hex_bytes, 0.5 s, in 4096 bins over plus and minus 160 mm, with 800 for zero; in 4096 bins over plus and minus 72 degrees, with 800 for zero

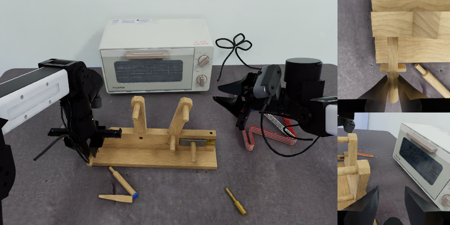R 123 400 489, -84 25 49, 45 -19 87, 32. L -199 542 421, 1 100 -3, 100 -1 -5, 13. Camera 606, 0 69 73, 100 0 0

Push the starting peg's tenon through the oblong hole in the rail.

800800800800800800A178328007FC800800800FFF
